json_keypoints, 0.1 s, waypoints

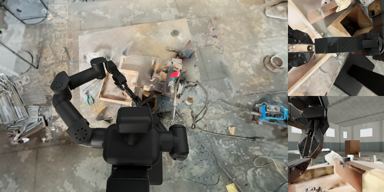R 384 109 208, 71 71 0, 0 0 -100, 74. L 395 124 186, -30 -29 -91, -67 74 -1, 18. Camera 1 -44 1254, 30 1 -95, 6 -100 1
{"right": {"points": [298.9, 24.2, 208.7, 383.7, 109.3, 255.4, 383.5, 109.2, 161.5]}, "left": {"points": [430.4, 158.2, 295.3, 382.1, 137.8, 185.7, 407.5, 109.8, 186.3]}}

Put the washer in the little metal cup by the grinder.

{"right": {"points": [302.2, 26.4, 206.7, 387.0, 111.5, 253.9, 387.0, 111.3, 159.1]}, "left": {"points": [427.3, 154.8, 294.5, 384.9, 127.1, 185.3, 398.7, 112.6, 185.4]}}
